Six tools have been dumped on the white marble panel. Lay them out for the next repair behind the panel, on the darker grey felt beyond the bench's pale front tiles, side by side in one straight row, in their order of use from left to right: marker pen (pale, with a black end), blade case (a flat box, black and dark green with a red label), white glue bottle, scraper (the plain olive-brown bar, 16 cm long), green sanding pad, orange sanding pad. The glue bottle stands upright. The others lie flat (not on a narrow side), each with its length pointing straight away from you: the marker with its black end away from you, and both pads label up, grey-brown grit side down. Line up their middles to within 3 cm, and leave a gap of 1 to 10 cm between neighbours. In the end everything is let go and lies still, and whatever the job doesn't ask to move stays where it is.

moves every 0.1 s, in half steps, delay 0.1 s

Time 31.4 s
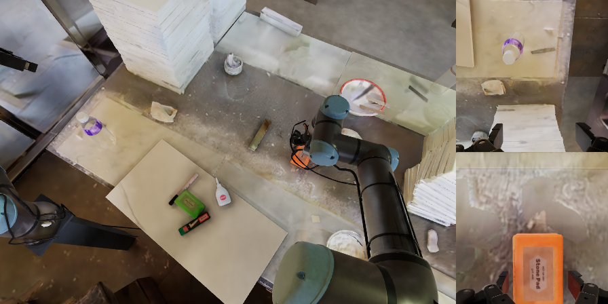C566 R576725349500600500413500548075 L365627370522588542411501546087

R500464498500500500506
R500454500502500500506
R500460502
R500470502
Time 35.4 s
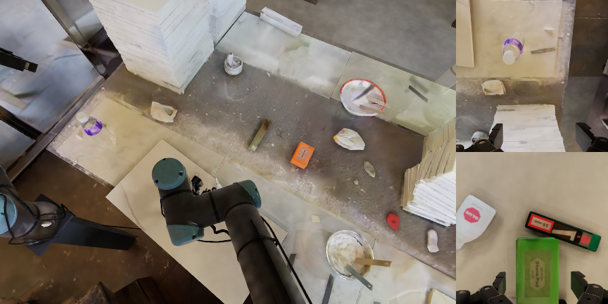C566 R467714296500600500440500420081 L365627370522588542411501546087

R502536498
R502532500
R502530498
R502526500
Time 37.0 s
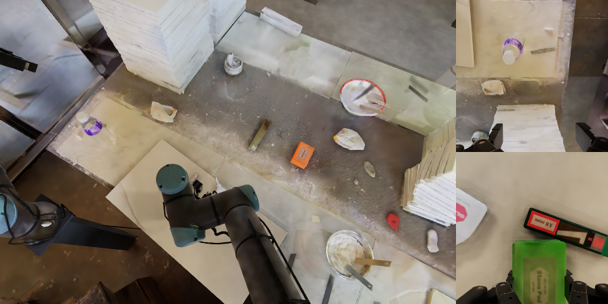C566 R467723296500600501440500420056 L365627370522588542411501546087

R502502500500500500460
R502502498500500500460
R502500498498500500460
hold
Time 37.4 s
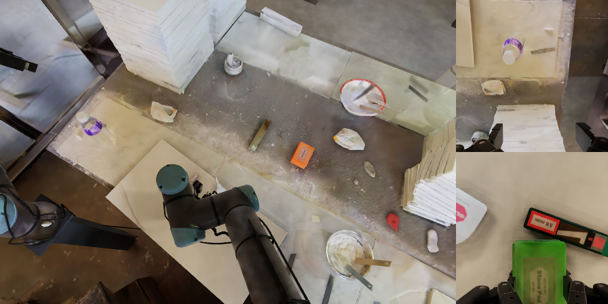C566 R467723296500600501440500420054 L365627370522588542411501546087

hold
hold
hold
R500488502
R500476502
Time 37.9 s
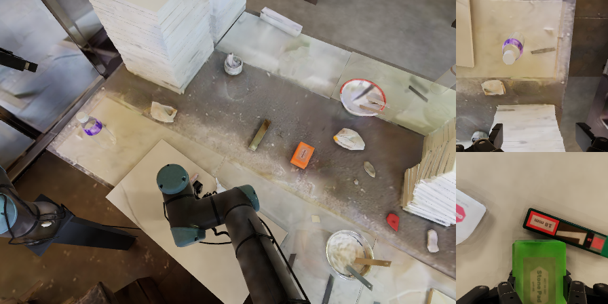C566 R467723296499600500440500420054 L365627370522588542411501546087

R500464502
R500454502
R500456502
R500454502
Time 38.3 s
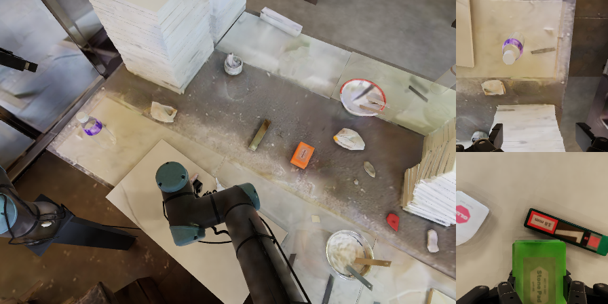C566 R467720296499600499440499420054 L365627370522588542411501546087

R498452502
R498450502
R498448502
R498454500
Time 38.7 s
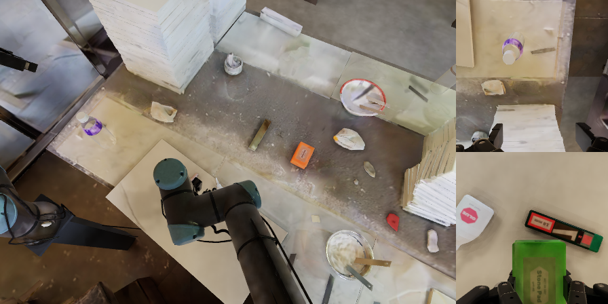C566 R467715296499600499440499420054 L365627370522588542411501546087

R500464500
R500476500
R500486500
R498492500
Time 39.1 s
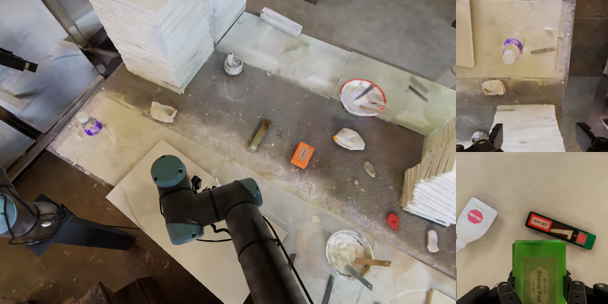C566 R467711296499600499440499420054 L365627370522588542411501546087

R498494502
R498496502
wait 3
R504498509502504500490
R522500534502516500490
R547504571502534500490
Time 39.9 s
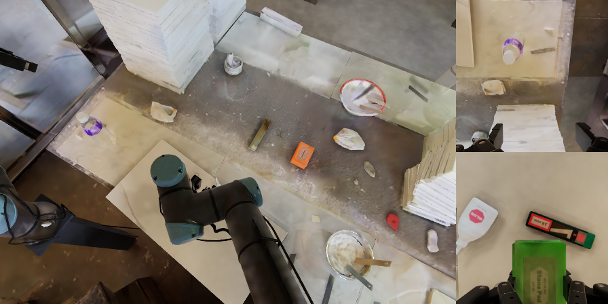C566 R467710296499600500439499420054 L365627370522588542411501546087

R584510614500556500490
R621520655500576500490
R662526687498596500490
R635522652498578500490
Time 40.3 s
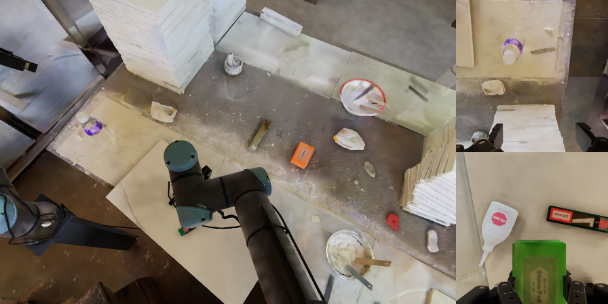C566 R475710308499600501425500434054 L365627370522588542411501546087

R664528664498590500490
R694534669498598500490
R660528636498580500490
R693534643498590498490
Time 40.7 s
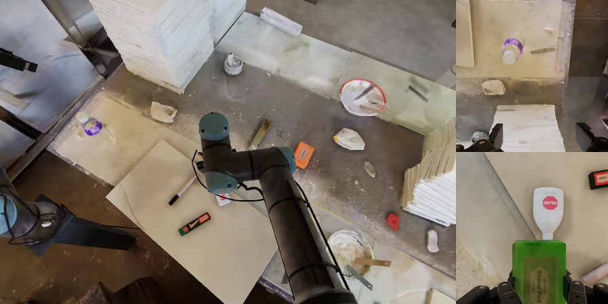C566 R495713329499600501406500467054 L365627370522588542411501546087

R717540641498596498490
R677534609498578498490
R700538610500584500490
R705540599500584500490
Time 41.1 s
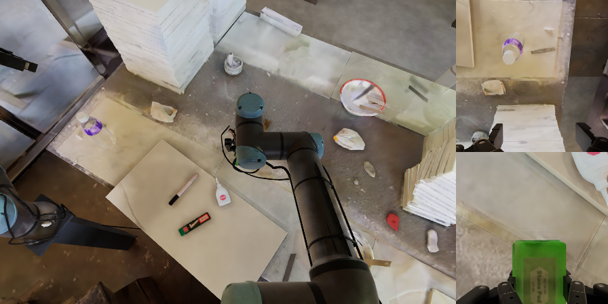C566 R518716345500600500400500503054 L365627370522588542411501546087

R710542592500584500490
R696540576498576500490
R655534557498560500490
R605524536498540500490
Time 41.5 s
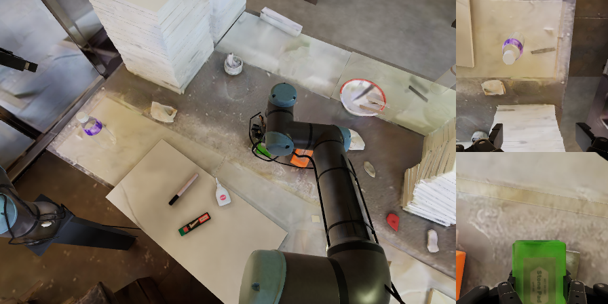C566 R541720357500600500407500536054 L365627370522588542411501546087

R562518519498524500490
R533512509500512500490
R515508503500506500490
R506506501
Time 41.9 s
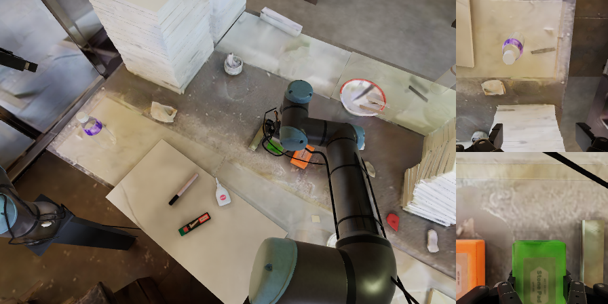C566 R551722360500600500412500548054 L365627370522588542411501546087

R500504500
R498504498
R496504499
R496502499
R495502497
R495502497
R495502497
R495502497
R493502497
R493502497
R496502499
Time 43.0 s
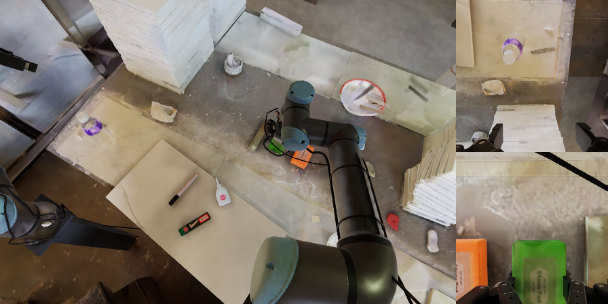C566 R552723360500600500413500549054 L365627370522588542411501546087

R496500499
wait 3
R500496502
R500496502
R500508502
R500518502
R500526502
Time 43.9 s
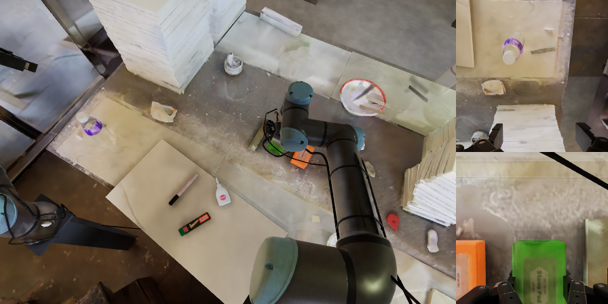C566 R552723360500600500412500548054 L365627370522588542411501546087

R500530500
R500530500
R500526500
R500520500498500500518
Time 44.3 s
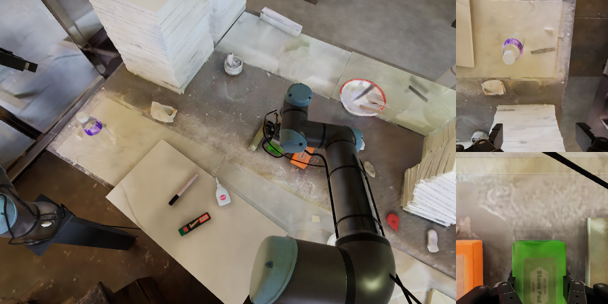C566 R552726360500600501412500548054 L365627370522588542411501546087

R500514498498500500518
R500510498498500500519
R500508500500500500518
R500506500500500500518
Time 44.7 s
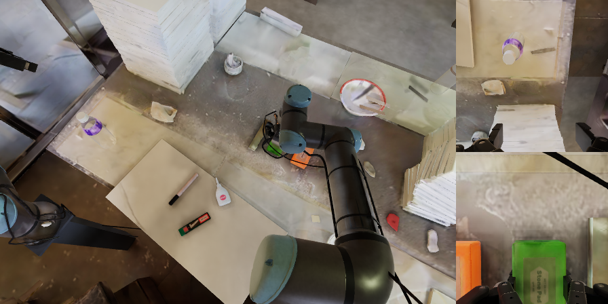C566 R552727360500600500412500548061 L365627370522588542411501546087

R500506500500500500505
R502506500
R502504500
R502504500
